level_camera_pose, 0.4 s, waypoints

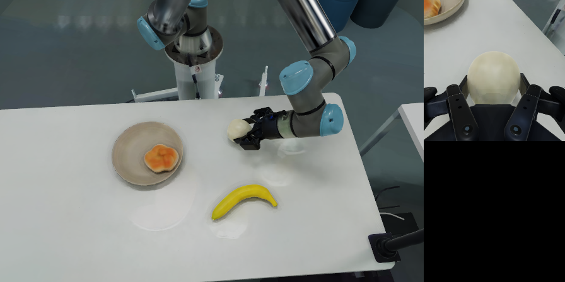R 102 814 481, -66 69 29, 40 0 92, 71. Camera 854, 1 88 48, 100 -1 0
R525703370434569529540500592071

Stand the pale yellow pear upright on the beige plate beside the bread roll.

R525703370434569530540500591045
